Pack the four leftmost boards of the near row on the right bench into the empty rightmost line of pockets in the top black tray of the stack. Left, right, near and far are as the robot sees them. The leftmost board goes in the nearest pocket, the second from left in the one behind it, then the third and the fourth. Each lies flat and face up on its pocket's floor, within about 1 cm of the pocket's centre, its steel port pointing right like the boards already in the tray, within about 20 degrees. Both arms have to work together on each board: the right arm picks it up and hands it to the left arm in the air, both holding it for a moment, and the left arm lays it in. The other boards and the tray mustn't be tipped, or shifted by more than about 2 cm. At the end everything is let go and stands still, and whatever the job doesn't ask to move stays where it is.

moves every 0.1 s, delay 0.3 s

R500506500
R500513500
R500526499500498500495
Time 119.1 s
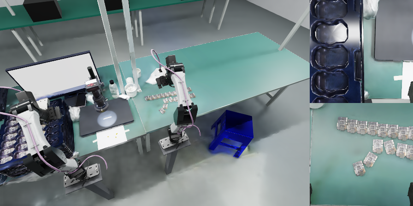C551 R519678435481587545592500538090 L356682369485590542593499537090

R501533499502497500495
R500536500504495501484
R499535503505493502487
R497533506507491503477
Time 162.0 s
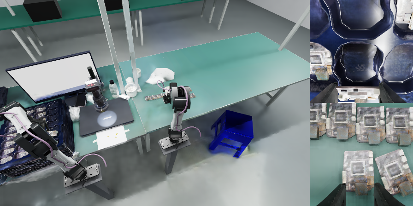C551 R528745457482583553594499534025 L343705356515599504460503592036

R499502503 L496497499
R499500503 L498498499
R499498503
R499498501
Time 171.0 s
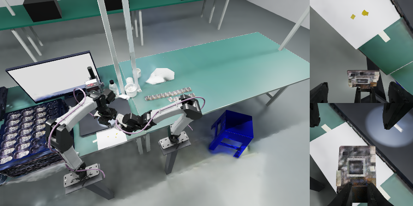C551 R446716374427562528533497594013 L435709376515599496534498594054

R500496500 L504506500
R501498500 L503504499
L502502499
hold
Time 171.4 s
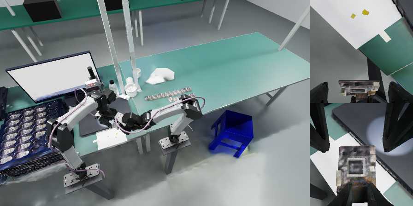C551 R444712374424559528535499594013 L436710376515599495534500594054

hold
hold
hold
hold
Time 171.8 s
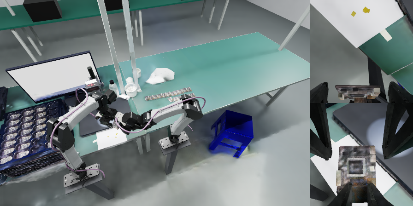C551 R444712374424558528535500594013 L436711376516599494533501594054

hold
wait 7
L499500500500500501476
L499500500500500501476
L499500500500500500487
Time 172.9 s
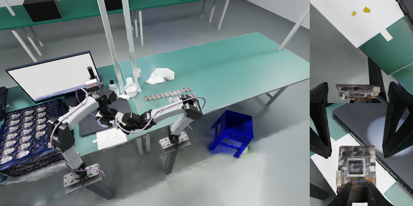C551 R444712374424559528534500594013 L436711376516599494533501594054

L499500500500500500495
L500500500500500500495
L499500500500500500495
L499500500500500500505
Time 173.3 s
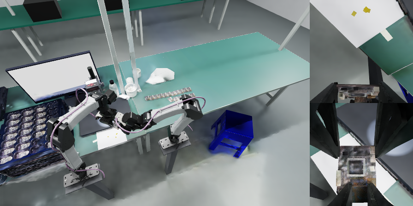C551 R444712374424559528534500594013 L436711376516599494533501594036

hold
hold
hold
R500500500500500500516
R500500500500500500516
R500500500500500500511
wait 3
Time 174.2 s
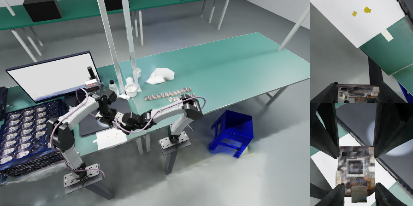C551 R444712374424559528534500594028 L436711376516599493533501594036

R506498500
R511495499
R524495505 L497499498
R535500511 L493498495
R542509518500502496500 L485497490
R543516522500503492500 L479493487
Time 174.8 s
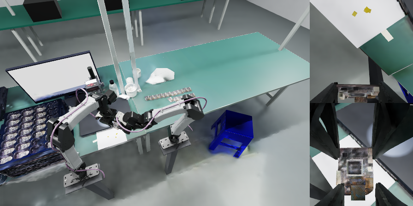C551 R446709374423557528534501594028 L436712376516599493533501594036

R540521523500503490500 L472488487503498499500
R539524523499502489500 L470486486503497499500
R539525524499502489500 L468487485502496500500
R538525523498502490500 L467489485501495500500
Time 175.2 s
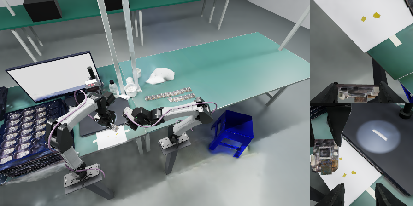C551 R457706380422555530538503593028 L432713373515599491533504594036

R536525522498501490500 L467490485501494501500
R535526521497501490500 L466491486501494501500
R534526521497500490500 L466491486501494501500
R532526519496500490500 L465491487500493501500
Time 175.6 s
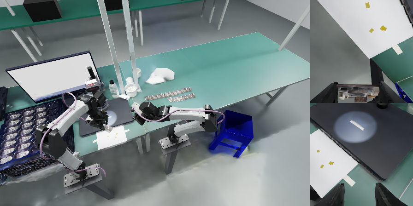C551 R468707391427558537546501589028 L423710369516599494527502596036

R531525518495499490500 L465491487500493501500
R529524517495499491500 L465492488500493501500
R528524518495498492500 L466492487500493502500
R527524518494498493500 L466492488500493502500
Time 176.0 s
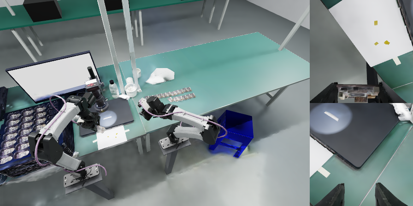C551 R481710403434562543554500584028 L411708367517599496516501599036

R526524518494498493500 L466493488500493502500
R524522518494498494500 L465493489500493502500
R523519518494498495500 L465494489500493502500
R522516520495498496500 L465493489500493502500
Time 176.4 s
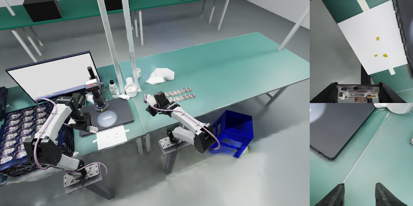C551 R491714412441566546561499580028 L401706365517599498506501600036

R521512522496499497500 L465493491501493503500
R520509524497499497500 L466492492501493503500
R521509526498499498500 L466491494501493503500
R521509528499500498500 L465490495501493503500
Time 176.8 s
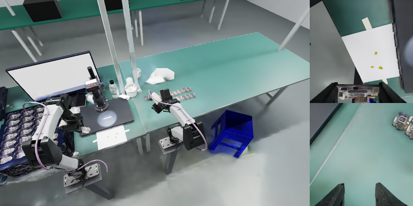C551 R501721420449573545566500576028 L390705363517599499494502600036

R521508529499500499500 L464490497501494503500
R521508530499500499500 L464492498500494503500
R521508532499501499500 L464494499500494502500
R522510531500501499500 L464494500500494502500
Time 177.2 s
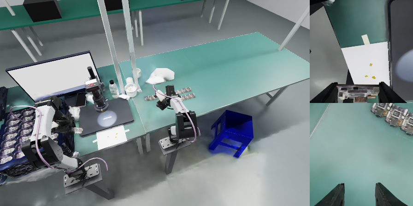C551 R511726430455578543570501571028 L377704362516599502482501598036

R521511531499501499500 L464494500500494503500
R522512531499501499500 L465494501500494503500
R522513531499501499500 L465495501499495503500
R523514531499501499500 L464495502499495502500
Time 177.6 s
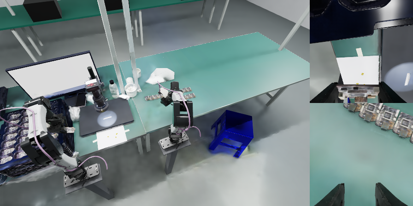C551 R518728439459580544574501568028 L368703362515599503474501596036

R523517529498501500500 L464497503499495502500
R523518529498501500500 L464497503499495502500
R522519526 L467498504499497502500
R518519521 L470497504500498502500
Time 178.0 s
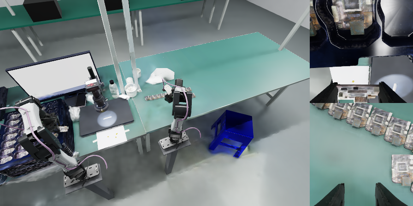C551 R527732449463582544577500564028 L357703363514599504466501594036

R514517517 L475498503
R506512509500497502500 L484497500
R503511507500497502500 L485497501
R502512505499497502500 L485498502
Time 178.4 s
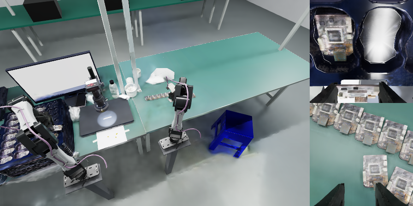C551 R535738458466583544579499562028 L347704365514599505461501592036

R503514505499498503500 L483498503
R503515504498498503500 L484499502
R502513502498498503500 L487498500
R500512502499498503500 L488498500
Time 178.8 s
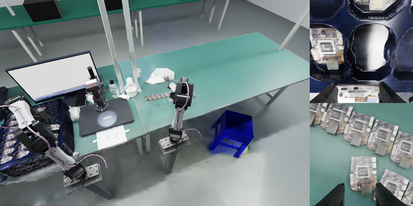C551 R538740461467583545578498562028 L343704367513599505461501592036

R500512500499498503500 L488498500
R499514499498498503500 L488499501
R499514498498498503500 L489499500
R497512497498498503500 L492498499
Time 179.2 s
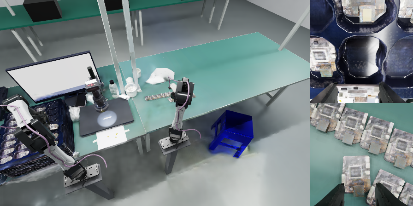C551 R540742463467583545578498562028 L340705368514599505461500592036

R497509496498498503500 L494497498
R496508496498498504500 L495496498
R496509495497498504500 L495497498
R496509495497499504500 L495497498
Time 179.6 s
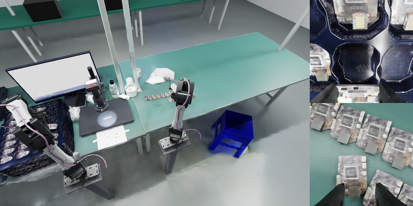C551 R541743464467583545578497562028 L338705368514599505461501592036

R496508495497499503500 L496498498
R497505496 L498499498
R498503497 L500500498
R499502497 L501500498
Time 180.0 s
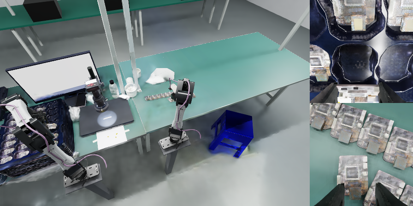C551 R540745463465583544578499563028 L337704368513599505462500592036

R499502497 L501500498
R500502497
R500502497
R500502497
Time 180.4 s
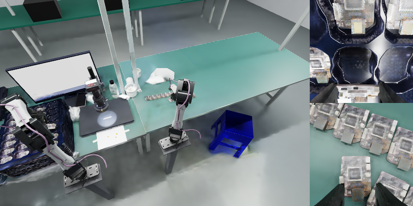C551 R540745463464582544577500564028 L336704368512599505462500592036

R500502498
R499501498
hold
hold
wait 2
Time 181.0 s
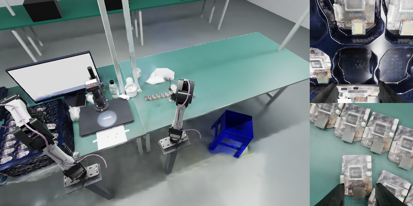C551 R540746462464583543577501564028 L336704368512599505462500592036

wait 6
R502504499 L502505499
R502508498 L502511499
R502511499 L502515499
R503511501 L500515501
R504509503 L496510505503500504500
R504508504 L492508508504500506500
R504507504503500499500 L492508509505500506500
R503506505503499499500 L491509509505500505500
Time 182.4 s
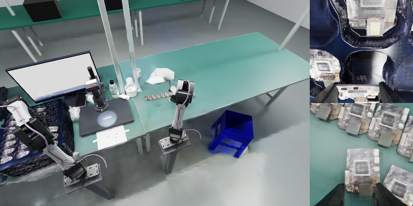C551 R539749460463583541577503563028 L339708366517599500462507592036

R503505504 L491509509504500505500
R503505505 L491510510504500505500
R503504504 L492510510504500505500
R502504504 L492509510504500505500
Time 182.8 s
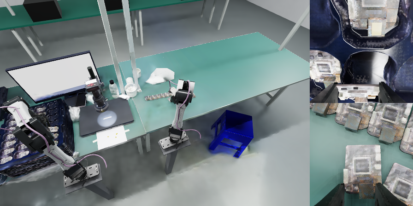C551 R539751460463583541577503563028 L339709365516599501462506592036

R502503503 L492509510504500504500
R502502504 L491509510503500504500
R502501504 L492509510503500504500
R502501504 L492509510503500504500
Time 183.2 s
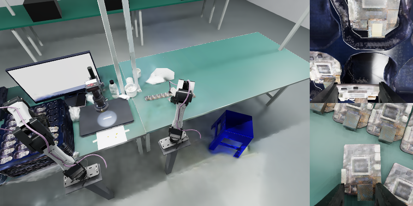C551 R540752460463583542577502564028 L339709365516599501462505592036

R502501503 L492509510503500504500
R502501504 L492509510503500504500
R502501503 L492509510503500504500
R502501503 L491509510503500504500
R502501503 L491509510503500504500
R502501502 L491509510503500504500
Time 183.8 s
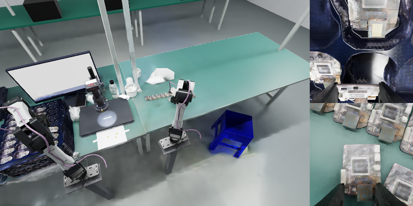C551 R540752460463583542577502564028 L339709365516599501462505592036

R502501502 L492509510503500504500
R502501501 L492509510503500504500
R502501501 L492509510503500504500
L491509510503500504500
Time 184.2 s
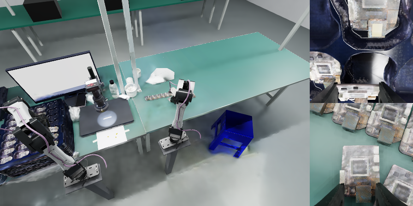C551 R540752461463582543577502564028 L339709365516599501462505592036

R501501501500501499480 L491509510503500504514
R502501501500501499480 L492509510503500504505
R500501499499501500489 L492508510503500504500
R500501498498501499495 L491505510504500505495
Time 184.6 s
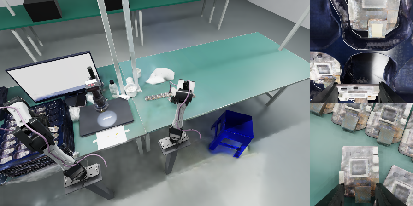C551 R540752461463582543577501564024 L339709365516599501462505592037

R500501498499501499495 L491502508504500504500
R500501498499501499495 L494501506503500503500
R501501498499501499504 L496499504
R501495497 L500496499
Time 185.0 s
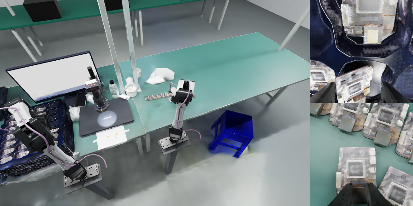C551 R540752462463582544577500564013 L338711366514599502461503592041

R500489497 L503492494
R494477491 L509486490
R488465485499500500500 L516481486
R479457478500499501500 L522478485500502500500
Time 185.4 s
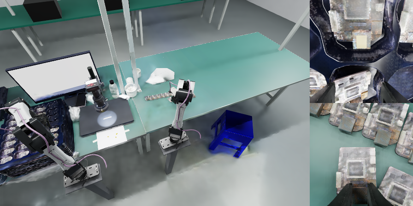C551 R540752462463582544577500564013 L336712367512599504461501592041

R472457474501497503500 L526478484500503500500
R468462470500496504500 L527480485500504500500
R477475475498497505500 L522486488499503499500
R476477475498497505500 L525487489499504499500
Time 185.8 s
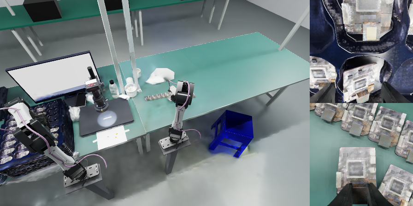C551 R538744459465582545576497565013 L339709365512599504462500592041

R474478473499497506500 L530487489499505499500
R467474468500495506500 L537486488500507499500
R464471467501494506500 L540485488501508499500
R464472468502494507500 L540486489501507500500
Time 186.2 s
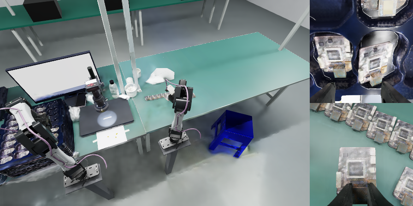C551 R532738453463582544574497567013 L345706364512599504465501594041

R464475466501494508500 L540489491501507499500
R465478464500494508500 L539491493501507499500
R464478465500494508500 L538492493502507499500
R464479464500494509500 L539492494502507499504
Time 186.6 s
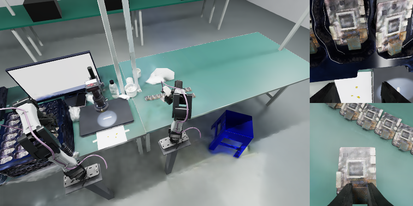C551 R522731444459579545570496572013 L356703362512599503474500597041

R464480464500494509500 L539492494502508498500
R465481463500494509500 L539493495502508498505
R465482464499494508500 L538495495501507497500
R467484464499494508500 L539495495500507497500
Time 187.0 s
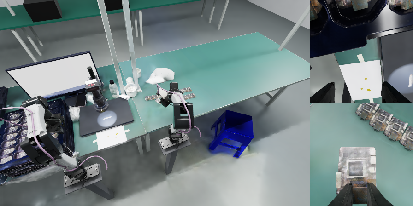C551 R513726435453577544565496576013 L367702362511599503485499599042

R468485464499495507500 L538495496500507497500
R470487464499496506500 L538495496499507496505
R471487465499496506500 L538496495499507496505
R472488468499497506500 L538496495498507496500
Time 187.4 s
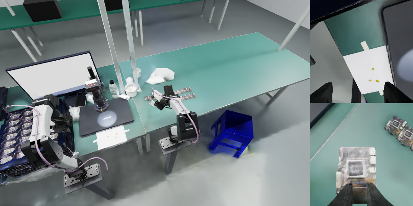C551 R501721425445572541557497582013 L378702362511599502497498600046

R473490469499498506500 L538496495498507496500
R473490469500498506500 L537496496498506496500
R473488472501499506500 L536497497498506496500
R472485475502499507500 L536497499498505497505
